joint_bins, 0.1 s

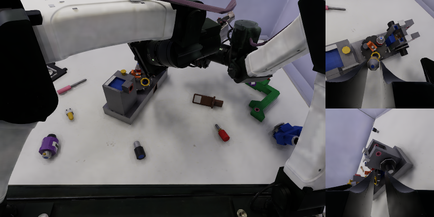R joints 7 113 54 50 -43 52, 452 -113 130, 63 77 -11, 35 -41 -84, 21. L joints -58 130 123 -85 -61 -104, 349 2 163, 73 48 -48, 62 -76 18, 24. Camera -85 -25 483, 64 -4 -76, -3 -100 3

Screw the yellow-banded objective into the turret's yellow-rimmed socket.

128 128 128 128 128 128 57 128 128 122 133 128 129 0
